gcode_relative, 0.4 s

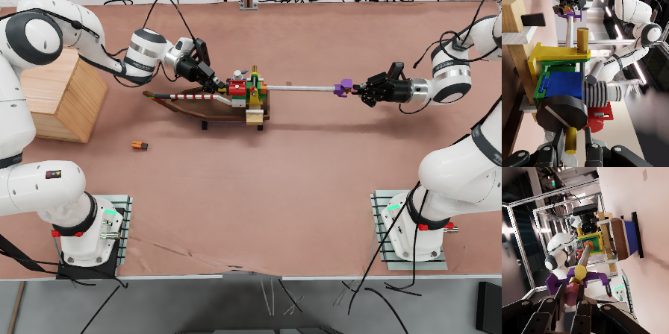R 395 -359 169, 2 100 7, -29 7 -96, 17. L 407 97 175, -61 -79 5, 4 3 100, 28. Camera -225 8 1027, 37 -1 -93, -2 -100 0

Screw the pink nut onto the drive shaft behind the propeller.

T1 G91 G1 X0.2 Y0.3 Z-0.1 A0.0 B0.0 C0.0 S0.0
T2 G91 G1 X0.2 Y0.0 Z-0.1 A0.0 B0.0 C0.0 S28.1
